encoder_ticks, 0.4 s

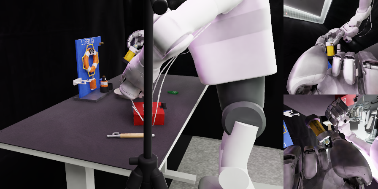R joints 67 -54 2 110 -104 -29 1, 398 20 243, 17 79 -59, -80 -24 -55, 38, tips -53 -72 197, -50 -121 197, -28 -78 95, -8 -81 90, 11 -88 80. L joints 60 -52 -8 89 12 41 7, 346 63 219, -15 -67 73, 16 -74 -65, 48, tips -54 71 192, -52 129 193, -28 84 91, -7 86 85, 10 93 75. Camera -27 1183 391, 30 -91 -28, -95 -31 0
2814,1435,2067,3304,864,1719,2055,38,-53,-72,197,-50,-121,197,-28,-78,95,-8,-81,90,11,-88,80,2727,1455,1959,3056,2186,2515,2127,48,-54,71,192,-52,129,193,-28,84,91,-7,86,85,10,93,75

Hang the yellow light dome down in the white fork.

2866,1319,2096,3359,1170,1981,2141,0,-54,-72,197,-50,-121,197,-28,-78,95,-8,-81,90,11,-88,80,2680,1479,2032,3044,1864,2524,2375,51,-54,71,192,-52,128,193,-28,84,91,-7,86,85,10,93,75
